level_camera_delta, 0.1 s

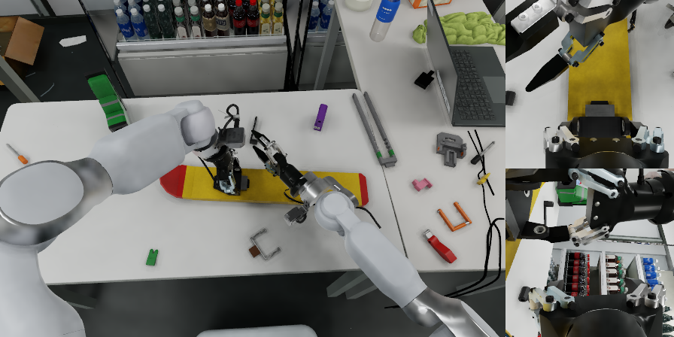R 2 772 496, -66 -4 75, -4 -100 -9, 90. L -43 864 415, 26 97 -2, -4 -1 -100, 76. Camera 896, 0 88 47, 100 0 0

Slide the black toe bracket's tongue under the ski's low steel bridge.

R500500500500500500500 L502500500500500500514
